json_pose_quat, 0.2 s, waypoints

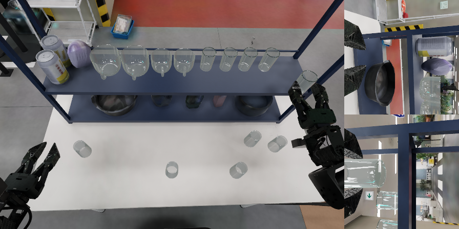R 573 -464 320, 100 -1 9, 1 100 -1, 48. L 401 390 205, 96 -13 -26, -14 -99 0, 28. Camera 148 16 849, 49 -5 -87, -3 -100 3
{"right": {"position": [0.573, -0.464, 0.320], "rotation": [0.737, 0.001, 0.676, -0.005], "gripper": 0.048}, "left": {"position": [0.401, 0.390, 0.205], "rotation": [0.040, 0.791, -0.055, 0.609], "gripper": 0.028}}

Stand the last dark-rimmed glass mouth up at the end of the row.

{"right": {"position": [0.573, -0.464, 0.322], "rotation": [0.737, 0.002, 0.676, -0.005], "gripper": 0.033}, "left": {"gripper": 0.030}}
